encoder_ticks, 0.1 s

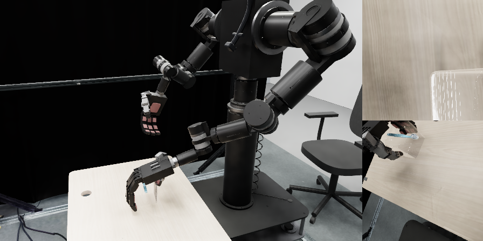R joints 129 -81 -122 -89 1 108 107, 463 -231 258, 87 30 -39, -40 -1 -91, 80, tips -30 90 162, -5 172 196, -10 196 172, -8 216 143. L joints 48 99 149 31 61 -31 75, 549 145 71, 28 -81 -52, -66 -56 51, 97, tips -35 -92 161, 22 -200 200, 14 -222 174, 5 -238 143. Camera 787 1213 804, -31 -89 -34, -94 33 0
3515,1124,665,1040,2065,3279,3268,80,-30,90,162,-5,172,196,-10,196,172,-8,216,143,2595,3178,3747,2399,2737,1697,2902,97,-35,-92,161,22,-200,200,14,-222,174,5,-238,143

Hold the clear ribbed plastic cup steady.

3515,1124,665,1040,2065,3279,3268,80,-30,90,162,-4,173,196,-9,197,172,-8,216,143,2599,3184,3718,2379,2789,1718,2879,96,-36,-92,161,22,-199,200,15,-222,173,6,-239,143
